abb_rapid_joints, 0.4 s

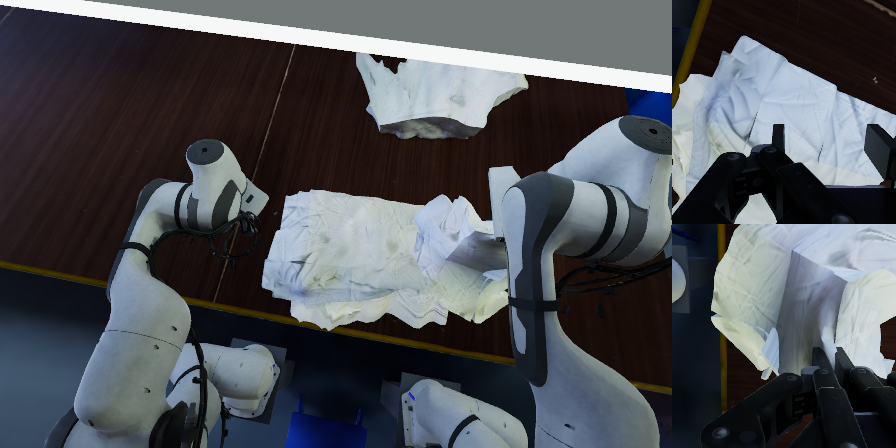R joints -10 -24 9 -99 4 76 83, 387 -284 576, 0 1 -100, 100 8 0, 9. L joints 1 -31 3 -134 1 105 67, 392 335 384, 2 0 -100, 91 42 2, 63. Camera 82 29 1218, 38 7 -92, 18 -98 0
T_ROB_R: MoveAbsJ [-9.9,-24.1,8.5,-99.4,4.1,75.5,83.2], vmax, fine, tool0;
T_ROB_R: g_MoveTo 9.3;
T_ROB_L: MoveAbsJ [0.8,-30.7,3.2,-134.3,1.4,104.5,67.1], vmax, fine, tool0;
T_ROB_L: g_MoveTo 62.7;

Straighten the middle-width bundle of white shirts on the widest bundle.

T_ROB_R: MoveAbsJ [-14.4,-20.1,-3.3,-93.9,-1.3,73.8,64.9], vmax, fine, tool0;
T_ROB_R: g_MoveTo 0.0;
T_ROB_L: MoveAbsJ [-5.9,-10.7,-5.0,-117.8,-1.0,106.6,60.6], vmax, fine, tool0;
T_ROB_L: g_MoveTo 62.6;
